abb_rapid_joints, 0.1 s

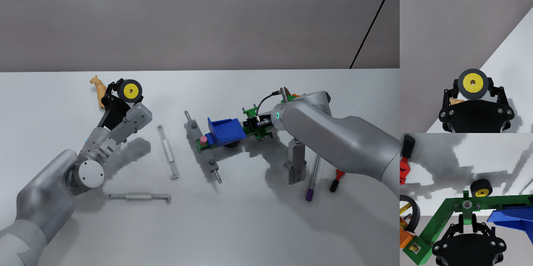R joints 91 20 -106 -62 -55 -41 22, 611 -47 102, 41 28 -87, -39 91 11, 16. L joints -61 45 90 -64 -39 -8 14, 683 255 96, 93 -28 -22, -35 -68 -64, 56. Camera 110 81 1052, 44 0 -90, 1 -100 0
T_ROB_R: MoveAbsJ [90.8,20.4,-106.5,-62.5,-55.4,-41.1,22.1], vmax, fine, tool0;
T_ROB_R: g_MoveTo 16.0;
T_ROB_L: MoveAbsJ [-60.7,45.2,90.1,-64.1,-39.3,-8.2,13.9], vmax, fine, tool0;
T_ROB_L: g_MoveTo 55.7;

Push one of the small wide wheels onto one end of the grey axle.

T_ROB_R: MoveAbsJ [90.7,20.4,-106.4,-62.8,-55.2,-40.9,22.3], vmax, fine, tool0;
T_ROB_R: g_MoveTo 0.0;
T_ROB_L: MoveAbsJ [-61.3,44.7,92.8,-61.9,-31.4,-11.8,16.3], vmax, fine, tool0;
T_ROB_L: g_MoveTo 44.4;
